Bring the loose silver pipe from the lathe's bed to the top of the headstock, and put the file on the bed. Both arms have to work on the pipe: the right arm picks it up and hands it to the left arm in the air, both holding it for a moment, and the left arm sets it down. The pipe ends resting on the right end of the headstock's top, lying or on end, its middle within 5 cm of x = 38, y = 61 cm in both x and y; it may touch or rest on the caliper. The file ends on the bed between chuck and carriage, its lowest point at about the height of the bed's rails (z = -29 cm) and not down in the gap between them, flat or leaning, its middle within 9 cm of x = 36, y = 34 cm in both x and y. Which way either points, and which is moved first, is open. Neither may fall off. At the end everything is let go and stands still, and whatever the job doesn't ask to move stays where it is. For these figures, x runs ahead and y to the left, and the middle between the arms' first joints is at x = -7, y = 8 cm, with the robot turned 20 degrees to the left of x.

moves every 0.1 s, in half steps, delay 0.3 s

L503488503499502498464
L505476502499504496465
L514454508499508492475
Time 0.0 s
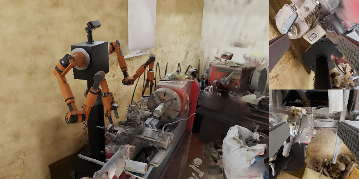C520 R469689602524597494462504408073e416676595 L537702792494600506536508407074e492675779

L519436512500512487494
L525414516501516485500
L528398519500518483500
L543396514499518479500
L554398508498520477500e558428479
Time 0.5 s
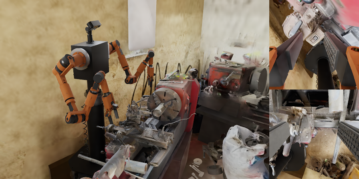C520 R469689602524597494462504408073e416676595 L540687795503600506527505404036e501669781

L572422488499520479500
L592448471499518479500
L584470467500516483500
L569486468500514487500
L547494476499510492500e496490482
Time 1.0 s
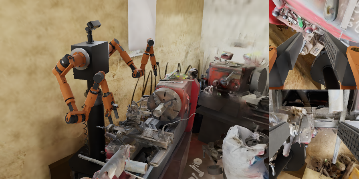C520 R469689602524597494462504408073e416676595 L558664795524597503509501400036e514656780

L528496483500506494500e496494484
L513498489
L502502495
L501502496
hold
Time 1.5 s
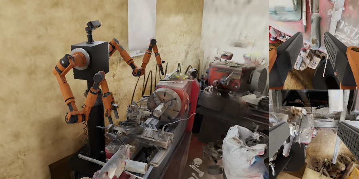C520 R469689602524597494462504408073e416676595 L569661791531595501502500400036e515653777

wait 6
L499512498
L499524496
L499540496
L498552494498498501500
L497546497
L497536499
